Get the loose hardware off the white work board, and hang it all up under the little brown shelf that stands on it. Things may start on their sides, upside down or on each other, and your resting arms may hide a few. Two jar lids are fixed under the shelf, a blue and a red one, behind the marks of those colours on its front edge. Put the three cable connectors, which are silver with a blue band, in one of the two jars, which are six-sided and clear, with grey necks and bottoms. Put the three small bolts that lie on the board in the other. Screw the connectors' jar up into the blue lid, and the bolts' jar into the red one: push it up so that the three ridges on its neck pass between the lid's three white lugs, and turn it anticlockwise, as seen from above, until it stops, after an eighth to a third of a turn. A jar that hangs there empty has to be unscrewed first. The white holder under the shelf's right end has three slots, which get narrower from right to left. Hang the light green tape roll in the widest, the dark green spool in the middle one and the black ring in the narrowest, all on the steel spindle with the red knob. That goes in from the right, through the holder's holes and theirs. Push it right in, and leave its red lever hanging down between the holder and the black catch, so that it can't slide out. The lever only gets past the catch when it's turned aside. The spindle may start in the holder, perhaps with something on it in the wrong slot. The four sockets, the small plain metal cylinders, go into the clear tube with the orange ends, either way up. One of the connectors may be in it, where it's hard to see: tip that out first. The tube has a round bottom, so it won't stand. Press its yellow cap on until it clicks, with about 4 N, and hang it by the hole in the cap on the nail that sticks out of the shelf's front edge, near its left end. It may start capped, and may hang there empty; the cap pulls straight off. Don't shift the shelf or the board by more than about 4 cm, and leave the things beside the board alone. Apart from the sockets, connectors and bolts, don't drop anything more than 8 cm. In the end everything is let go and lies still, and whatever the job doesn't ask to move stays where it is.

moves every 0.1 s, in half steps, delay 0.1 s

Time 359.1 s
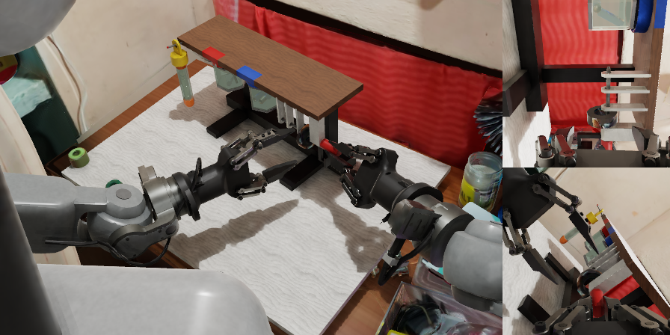C544 R512646409450515585546421540015e594593274 L501646413590500545500400500069e354612366

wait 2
L507500507500500500494
L515500514500500500494
L515500518500500500488
L513502516500500500488
L511502514500500500488e515490514
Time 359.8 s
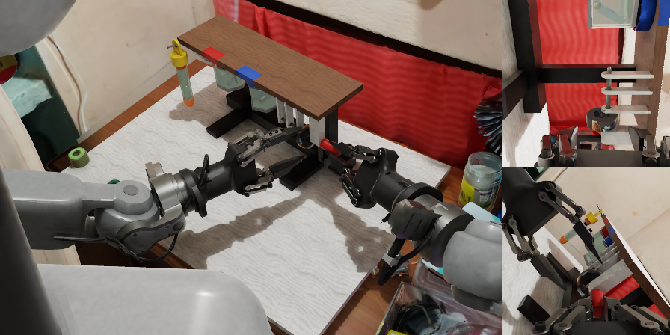C544 R512646409450515585546421540015e594593274 L504646415590499544499400500056e356612368

L504502510500500500493e510488510
L504500510
L504502510
L506500509
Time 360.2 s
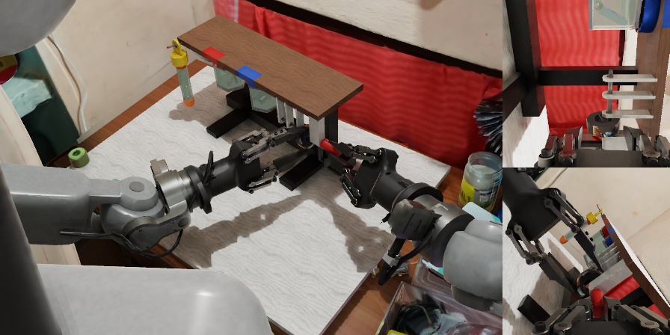C544 R512646409450515585546421540015e594593274 L506646416590499544499400500050e358611369

L506500511
L506498511
L503498508
L501498506
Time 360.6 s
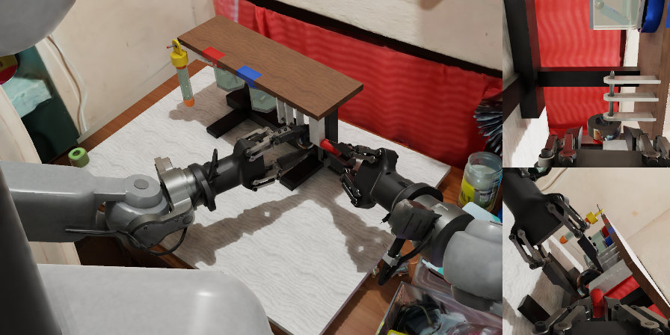C544 R512646409450515585546421540015e594593274 L507647417590499544499400500050e359611370

L499498504500500500494
L499498504500498500494
L499498504500498500488
L498500502500500500488
